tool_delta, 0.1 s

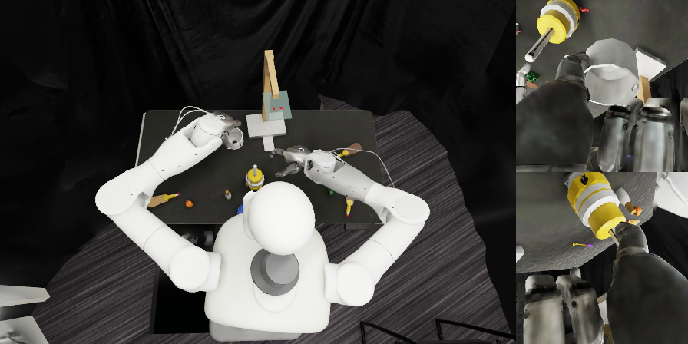R 88 1102 436, -54 83 -12, 26 3 -97, 74, tips -52 -59 203, -48 -144 202, -17 -80 100, 3 -81 93, 21 -87 83. L -99 991 514, 2 100 0, 25 -1 97, 69, tips -44 65 201, -45 149 201, -13 80 100, 8 81 93, 26 87 83. Camera 1275, 1 94 35, 100 -1 0

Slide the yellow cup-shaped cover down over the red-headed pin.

R500500500500500500503t500500500i500501500 L494499497500499502456t500500500i500500500
